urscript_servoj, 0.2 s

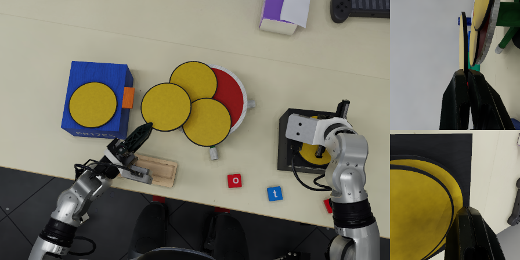R joints -46 -59 21 4 -29 17 71, 380 -243 115, 56 3 -83, 83 4 56, 0. L joints 4 41 -4 -17 48 -22 5, 298 127 123, 82 -57 4, 1 -6 -100, 3. Camera 134 -1 846, 24 4 -97, 16 -99 0
servoj([-0.8038, -1.0211, 0.3646, 0.0631, -0.5000, 0.3035, 1.2308]) # right
rq_move(255) # right
servoj([0.0664, 0.7195, -0.0661, -0.2887, 0.8357, -0.3881, 0.0945]) # left
rq_move(244) # left

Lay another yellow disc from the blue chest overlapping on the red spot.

servoj([-0.0258, 0.7212, -0.1222, -0.2312, 0.8204, -0.4375, 0.0949]) # left
rq_move(255) # left
